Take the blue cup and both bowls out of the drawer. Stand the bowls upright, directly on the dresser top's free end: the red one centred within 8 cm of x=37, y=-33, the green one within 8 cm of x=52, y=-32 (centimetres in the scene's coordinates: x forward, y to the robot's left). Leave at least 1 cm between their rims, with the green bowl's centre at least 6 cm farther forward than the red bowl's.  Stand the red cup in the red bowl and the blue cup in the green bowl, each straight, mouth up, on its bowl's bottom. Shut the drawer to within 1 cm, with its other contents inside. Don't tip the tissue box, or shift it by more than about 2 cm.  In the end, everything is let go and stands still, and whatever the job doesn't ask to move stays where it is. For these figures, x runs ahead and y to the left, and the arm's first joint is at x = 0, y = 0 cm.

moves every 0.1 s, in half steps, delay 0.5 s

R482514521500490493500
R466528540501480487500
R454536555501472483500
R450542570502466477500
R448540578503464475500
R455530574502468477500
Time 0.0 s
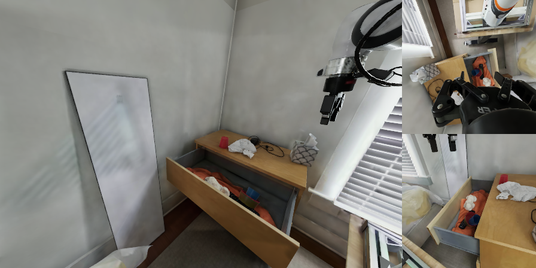C520 R624529369511599495417506444088e657454261

R452530578501466476500
R450530582501462476500
R456524573502466477500
R453526575501464476500
R451528579503462475500
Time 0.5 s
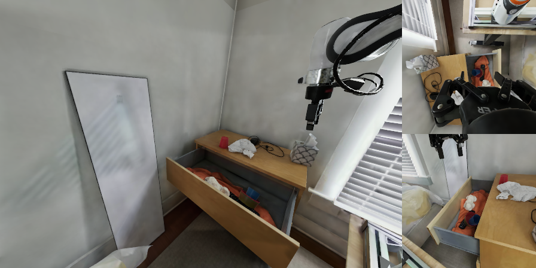C520 R616537376521598498428514432088e652451270

R459522569503468479500
R455526571502466477500
R451528576501462476500
R458520565502468480500
R451524569502464477500
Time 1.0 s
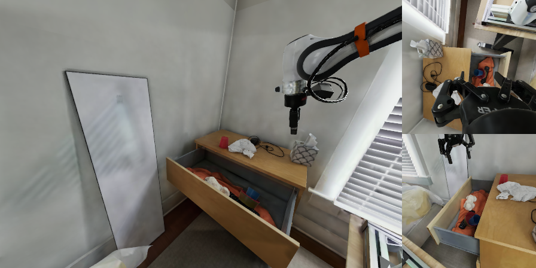C520 R607544387534594504446523419088e643449283

R448528575501460476500
R460520563502468480500
R453524568502466480500
R449526573502462477500
R459518562503468482500
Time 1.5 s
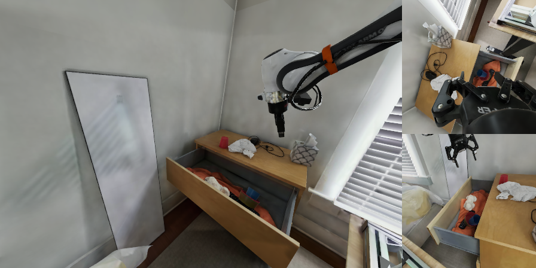C520 R600550396545589513468529410088e634450294

R451524564503466479500
R448528571503462475500
R458520560503470482500
R451526564502466480500
R446528572502462477500
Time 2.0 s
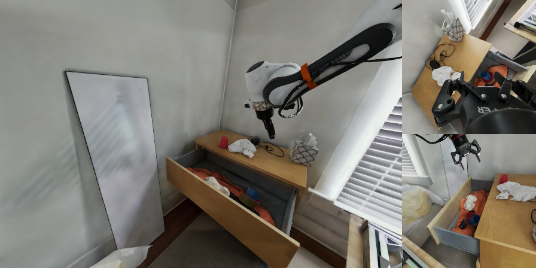C520 R593555406552582524491533406088e626452303

R456518561502468480500
R450524563502466480500
R444528571502462477500
R453518561503470482500
R448524564502466480500
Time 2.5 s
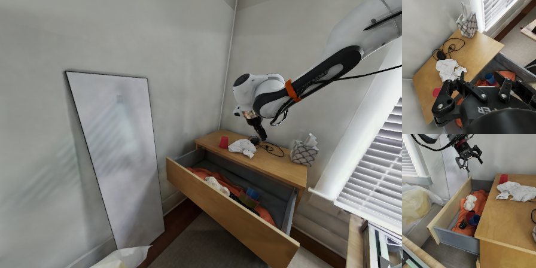C520 R586561414556575535514533407088e619456311

R442528570502462477500
R452520559502468480500
R448528564502468480500
R442530570502464477500
R450522563503468482500
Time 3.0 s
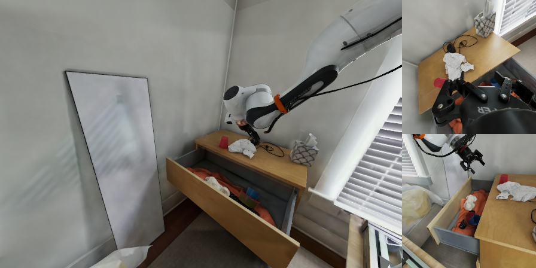C520 R579567423557567547537530412088e612461317

R446528568503466479500
R443530574502464477500
R448524567502468480500
R444530571502468480500
R440532576502464477500
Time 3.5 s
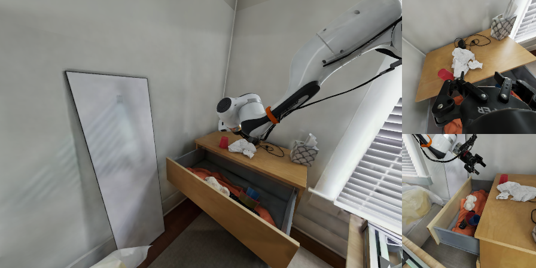C520 R571572432555559559557525422088e606467323

R444526571503468479500
R442532573503468479500
R438536577503466479500
R440534576503466479500
R448542583503470482500
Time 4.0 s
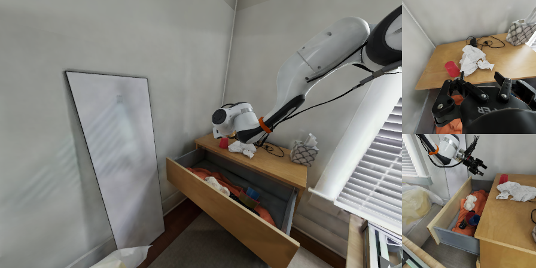C520 R563578442549553569574517435088e600474328

R458550586502474485500
R463554587503478486500
R469544574504482491500
R479542568503486493500
R486536561502490496500
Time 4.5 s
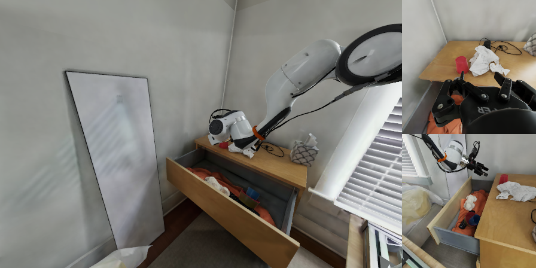C520 R555585452541547578587507451088e595483334

R492532555501492497500
R494526551502494499500
R493522545500494500500
R491518539500494500500
R492514536500494500500
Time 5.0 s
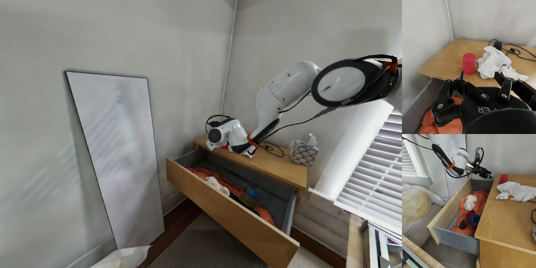C520 R551595463536543582591501459088e591494339

R493512533502494499500
R494512532502494499500
R493514530502494499500
R494510528500494500500
R493504523
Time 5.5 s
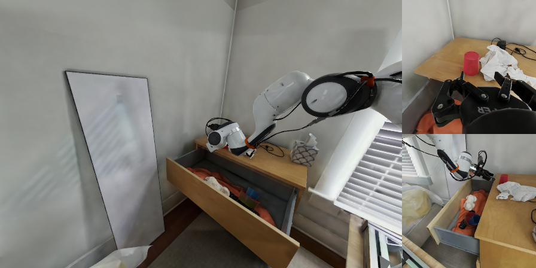C520 R552600468536543583592500460088e591501343

R492500521
R492498517
R492498517
R492498514
R492498514
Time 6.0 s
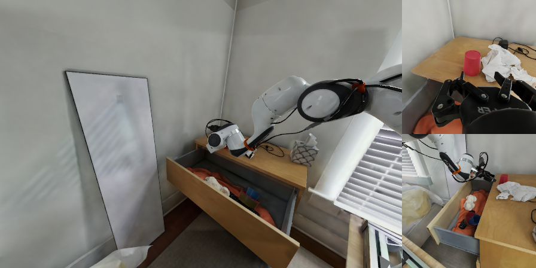C520 R552603470536543583592499461088e591504344

R492498514
R492498514
R492498514
R494498513
R498500511
R499500506
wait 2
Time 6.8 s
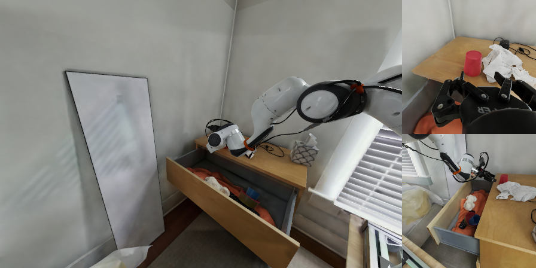C520 R552602471535543583592500462088e591505345

hold
hold
R504498521
R509496544
R515498561
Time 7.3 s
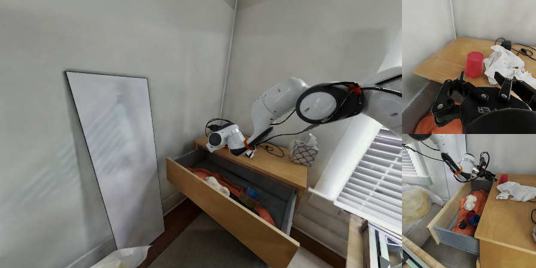C520 R551602473534543584593500463088e591506345

R519502571
R520514568
R516524563
R514532555
R512536552
R504528536
R500520522
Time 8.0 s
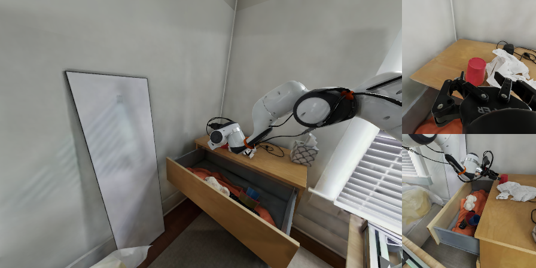C520 R554601481533542585593499464088e593510348

R494512509498504504460
R491506501498504504460
R493506497496504505460
R496506498496504505460
R498506497496504505460
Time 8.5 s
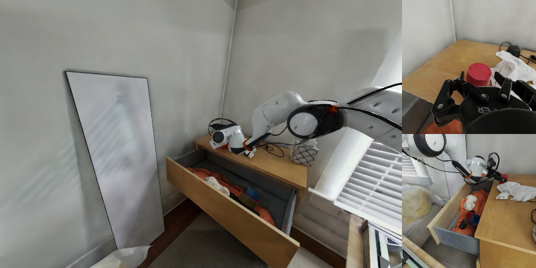C520 R558604491533541585593498464088e596519352

R500506496495504503460
R500506496495504503460
R500506496495504503460
R500506496496504505490
R500506496496504505490
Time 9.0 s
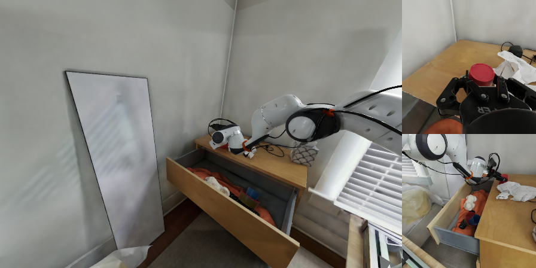C520 R557605492533541585594499465065e596522353

R500508496496504505490
R500506496496504505490
R501460494496506505490
R505412492497508507490
R517372482497516518490
R531348466497524528490
R556368446492534536490
R573396428491538541490
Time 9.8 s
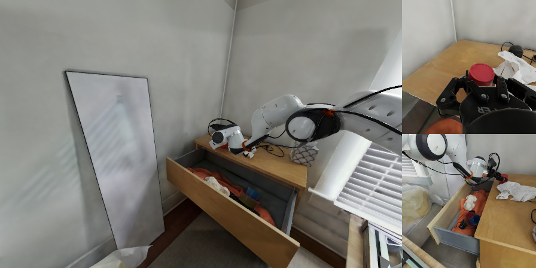C520 R557605492532541585594499465064e596521353

R589448413491542546490
R599488406491544546490
R601514402492544548490
R597522403492544548490
R590520407493544549490
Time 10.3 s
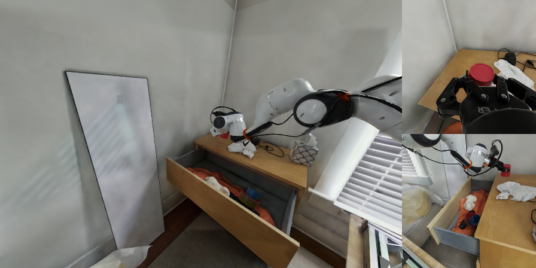C520 R558582494534543584590512458064e598509351

R585514410493542549490
R580510413496542550490
R578508415496542550490
R576508414496542550490
R574510415496542550490
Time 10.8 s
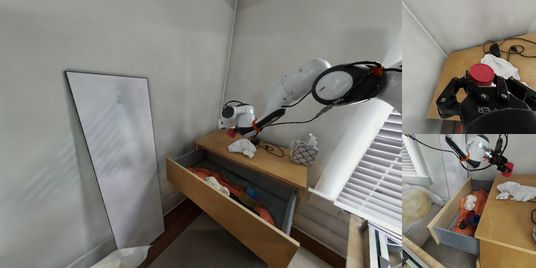C520 R573579486539553575572533439064e605493348

R571508417496542550490
R569508418496542550490
R567508419496542550490
R564508419496542550490
R564508419496542550490
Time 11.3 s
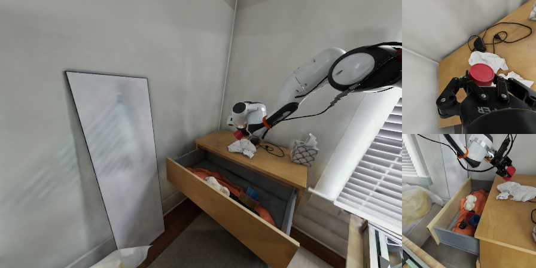C520 R587581478538564566545550426064e612484345

R563506420496542550490
R563506420498542549490
R561504421497542547490
R560506419497544547490
R558506420495544548490
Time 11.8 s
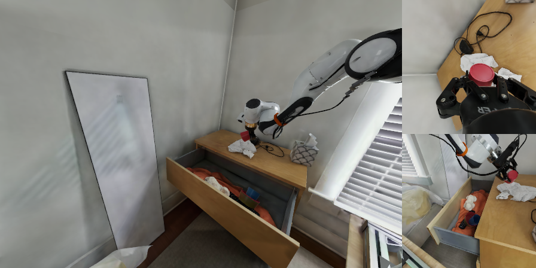C520 R599584471532574559512558420064e619477342

R559506422495544548490
R559504422495542548490
R559504422497542547490
R558504420497542547490
R558506420497542547490
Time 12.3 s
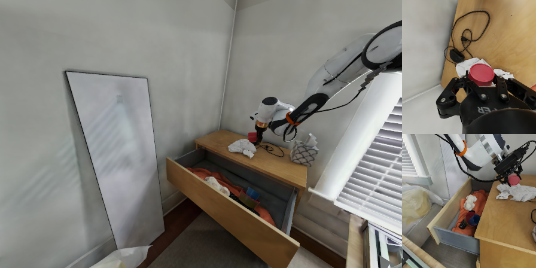C520 R611585465523582553477557421064e627471339

R558506420497542547490
R560506419497542547490
R562504418496540545490
R566506418497538544490
R568506417496536543490
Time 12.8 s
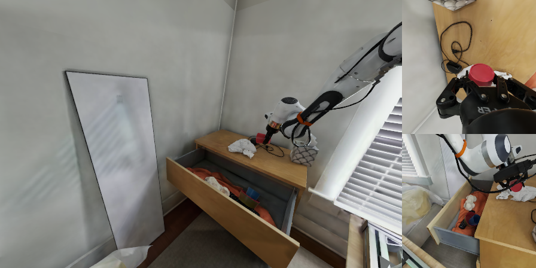C520 R622587458510586549445546430064e635468336

R571508414496536543490
R572510416496534543490
R559538425495528534490
R541568438497522528490
R519590448496516524490
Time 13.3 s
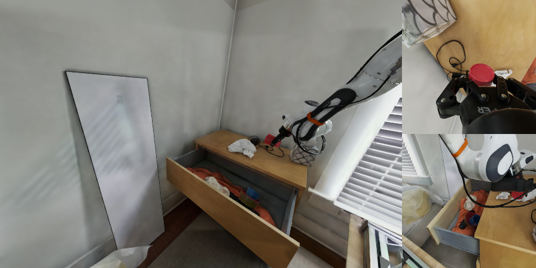C520 R635589451496587549418525448064e648465333

R496600460496510517490
R486596471495506510490
R485586476494502506490
R484572482
R488558489
